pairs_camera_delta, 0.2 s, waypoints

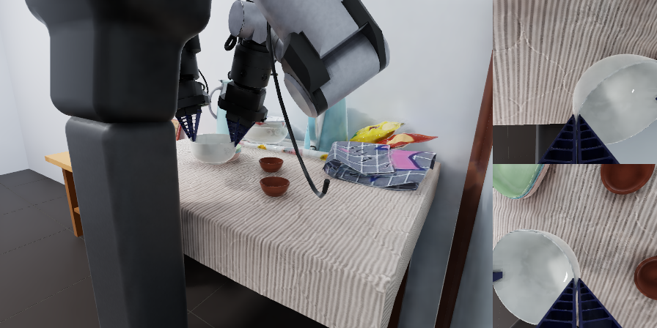R -28 -55 761, -20 79 59, 90 39 -22, 5. L -143 -69 801, 18 98 9, 92 -13 -37, 4. Camera 294, 0 -95 -30

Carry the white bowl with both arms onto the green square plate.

R: position x=+0 y=-2 z=+0 rotation rx=+0.7 ry=-0.7 rz=+0.0 grip=-5 | L: position x=+0 y=+0 z=+0 rotation rx=+0.6 ry=+0.0 rz=-0.1 grip=-4
